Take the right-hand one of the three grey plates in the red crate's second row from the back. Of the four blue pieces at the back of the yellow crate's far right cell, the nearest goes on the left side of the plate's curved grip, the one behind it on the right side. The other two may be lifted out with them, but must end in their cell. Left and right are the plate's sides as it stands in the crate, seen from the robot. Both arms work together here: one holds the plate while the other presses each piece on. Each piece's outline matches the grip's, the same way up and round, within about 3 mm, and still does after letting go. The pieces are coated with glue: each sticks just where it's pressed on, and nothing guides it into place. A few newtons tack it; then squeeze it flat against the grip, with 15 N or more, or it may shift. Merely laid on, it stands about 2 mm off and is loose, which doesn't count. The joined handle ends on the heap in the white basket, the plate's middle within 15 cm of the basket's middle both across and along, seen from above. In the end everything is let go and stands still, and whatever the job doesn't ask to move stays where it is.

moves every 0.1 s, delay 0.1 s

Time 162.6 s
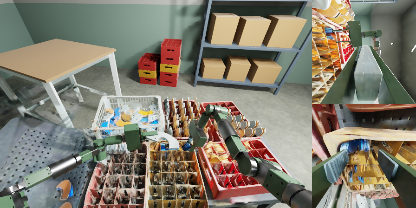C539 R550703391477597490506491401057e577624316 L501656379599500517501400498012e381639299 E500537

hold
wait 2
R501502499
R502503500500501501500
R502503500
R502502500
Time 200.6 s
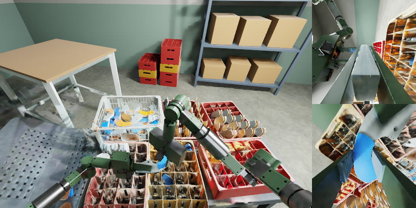C539 R508661341494600501427495568035e577629313 L494663334599502487498600501012e381656271 E500537

hold
R500502500
R501504500
R501504500
R501504500
R501504500
R501504500
R501502500
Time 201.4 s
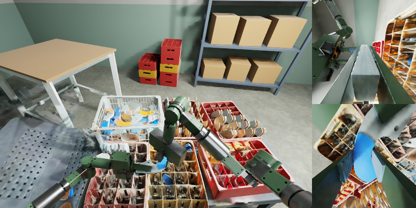C539 R508662341493600501427495568035e578630312 L493664334599503487497600500012e381656271 E500537

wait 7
R500502500
R500503500
R501502500
R501502500
hold
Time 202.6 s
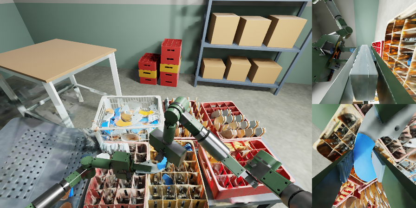C539 R507663341493600501427495568035e578630312 L493664334599503487497600500013e381656271 E500537

hold
R500498500
R500494500
R500492500
R500491499
R500492499
R500494500
R500496500
